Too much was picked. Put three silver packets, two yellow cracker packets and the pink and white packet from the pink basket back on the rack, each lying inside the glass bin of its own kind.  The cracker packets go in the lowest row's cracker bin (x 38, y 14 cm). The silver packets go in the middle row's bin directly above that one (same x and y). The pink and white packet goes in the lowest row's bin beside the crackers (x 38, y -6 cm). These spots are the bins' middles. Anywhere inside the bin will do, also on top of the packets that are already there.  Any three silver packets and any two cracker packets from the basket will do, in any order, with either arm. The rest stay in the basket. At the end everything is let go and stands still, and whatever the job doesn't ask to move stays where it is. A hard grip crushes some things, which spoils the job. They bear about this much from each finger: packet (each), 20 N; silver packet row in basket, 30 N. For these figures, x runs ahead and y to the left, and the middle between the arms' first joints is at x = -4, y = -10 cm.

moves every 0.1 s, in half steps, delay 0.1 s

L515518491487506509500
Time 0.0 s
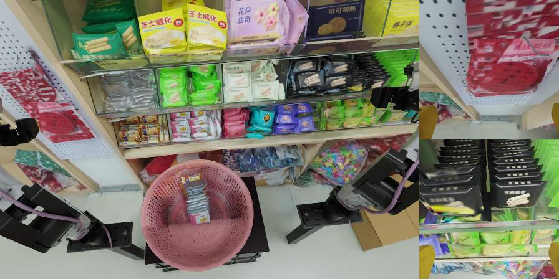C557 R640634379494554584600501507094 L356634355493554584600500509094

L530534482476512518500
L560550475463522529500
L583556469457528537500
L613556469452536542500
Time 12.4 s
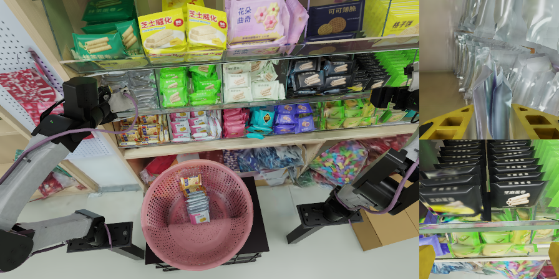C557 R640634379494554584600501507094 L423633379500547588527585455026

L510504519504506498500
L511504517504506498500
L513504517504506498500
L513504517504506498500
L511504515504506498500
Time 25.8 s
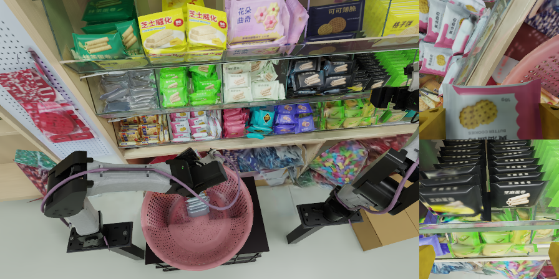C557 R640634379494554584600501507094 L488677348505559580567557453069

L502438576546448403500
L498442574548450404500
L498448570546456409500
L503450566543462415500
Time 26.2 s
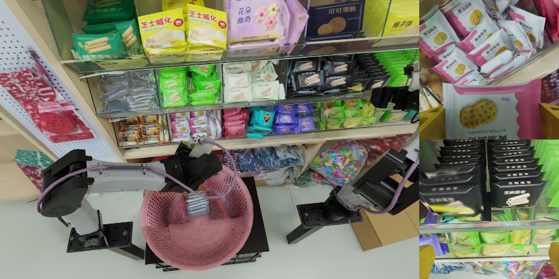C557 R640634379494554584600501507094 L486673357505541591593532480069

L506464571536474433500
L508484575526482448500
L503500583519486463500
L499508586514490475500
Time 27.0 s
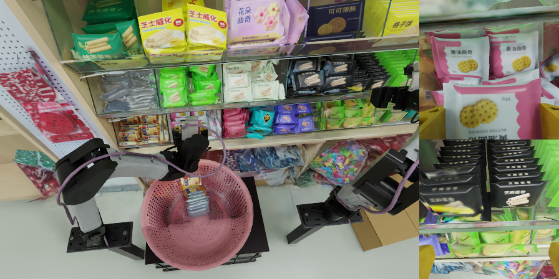C557 R640634379494554584600501507094 L480674380496524597600502504069

L517520532504502494500
L516528523502504498500
L514520519
L513510517
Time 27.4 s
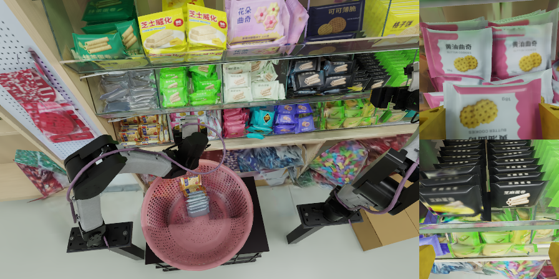C557 R640634379494554584600501507094 L480678382495524597600503504069

L513504513
L513502513
L513504511
L513504511
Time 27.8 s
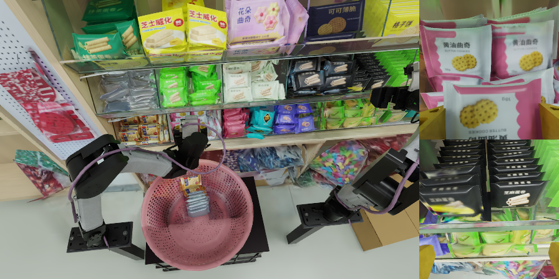C557 R640634379494554584600501507094 L480678383496523597600502504069

L511504509
L509502507
L508502505
L506502502
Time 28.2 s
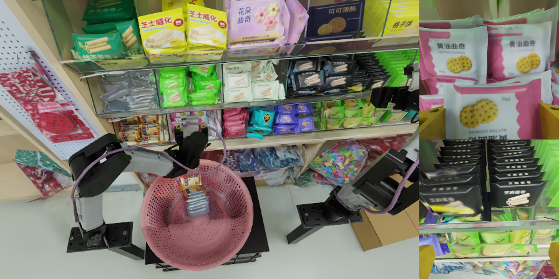C557 R640634379494554584600501507094 L481678384497522597600501503069

hold
hold
hold
hold
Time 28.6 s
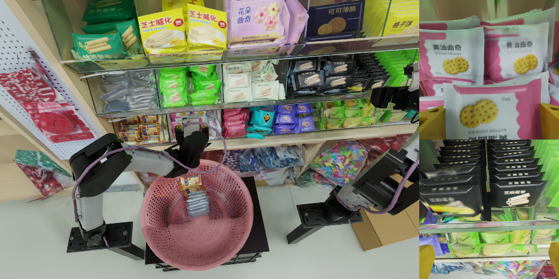C557 R640634379494554584600501507094 L482678384498523597600501502069

L498502498500500500511
L498502498500500500511
L494504498498496502508
L490506495498494502500
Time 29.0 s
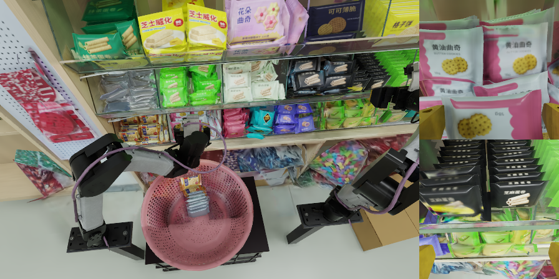C557 R640634379494554584600501507094 L482678384498523597600501502079

L487502485498494502500
L486498473498492504500
L484494454496492506500
L479492436496492506500
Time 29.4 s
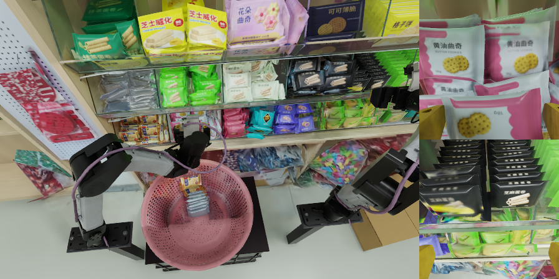C557 R640634379494554584600501507094 L482679383496523597600501504080

L477494420489494507500
L471492417488492503500
L469492415482490501500
L467498411476490498500
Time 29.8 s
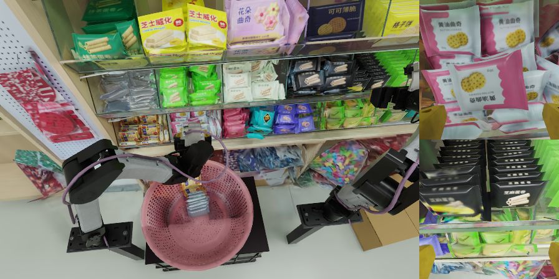C557 R640634379494554584600501507094 L483679371498531595600503501080

L466510407472488498500
L467512409470486496500
L470522403463484491515
L470534397457482490514
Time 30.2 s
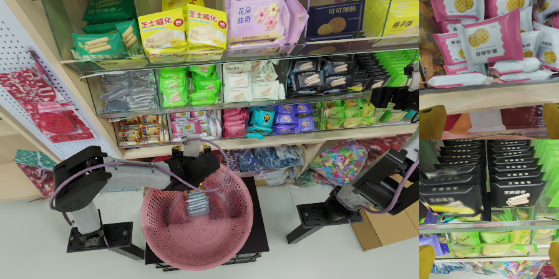C557 R640634379494554584600501507094 L482684356496548588600502503090

L476550384449482490508
L482564374445480489500
L492578379446486494500
L499588390450490496500
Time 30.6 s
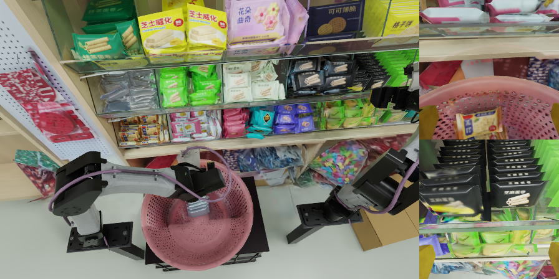C557 R640634379494554584600501507094 L485691340499566575600495506094

L486590431464492501500
L477584468474492504500
L464570497485490509500
L455560512493488511500
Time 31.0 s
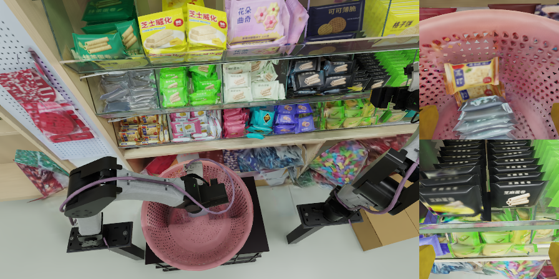C557 R640634379494554584600501507094 L485704332498578562600497508094

L461536515497490508500
L471516508500494506500
L478504502502496504500
L480502500501496506500
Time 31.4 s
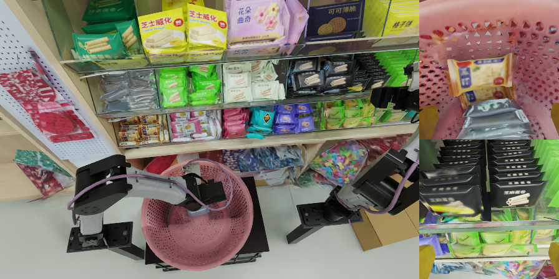C557 R640634379494554584600501507094 L483708334495579561599498511094

L478502500501496506500
L478502500501496506500
L478502500501498506500
L480500500501498506500
